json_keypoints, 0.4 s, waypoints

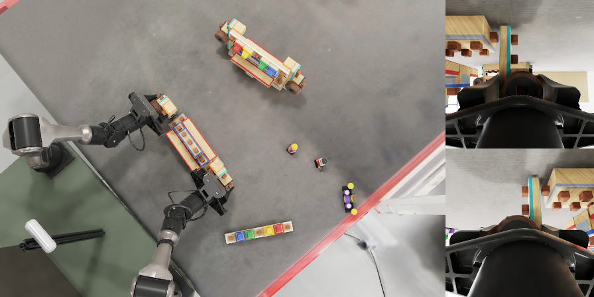R 370 -160 89, 77 -4 -64, 6 100 0, 58. L 394 157 91, 87 -6 -48, 7 100 0, 59. Camera 304 -226 1498, 10 10 -99, 74 -68 0
{"right": {"points": [278.5, -154.7, 166.1, 368.0, -199.0, 89.0, 372.8, -120.9, 89.3]}, "left": {"points": [289.6, 164.0, 148.6, 397.1, 196.2, 90.7, 391.7, 117.8, 90.4]}}

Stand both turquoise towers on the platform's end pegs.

{"right": {"points": [278.7, -150.8, 163.3, 368.8, -187.6, 86.0, 372.2, -123.1, 86.3]}, "left": {"points": [291.3, 160.9, 145.8, 398.2, 185.3, 87.3, 393.5, 121.0, 87.5]}}
